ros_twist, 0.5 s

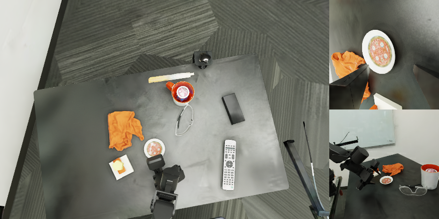R 283 -75 50, 64 5 -77, -76 -9 -64, 59. Camera 301 -119 1211, 16 -3 -99, -22 -97 -1

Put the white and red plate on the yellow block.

twist: {linear: {x: -0.001, y: 0.000, z: -0.001}, angular: {x: 0.03, y: 0.00, z: -0.03}}
gripper: {position: 0.059}
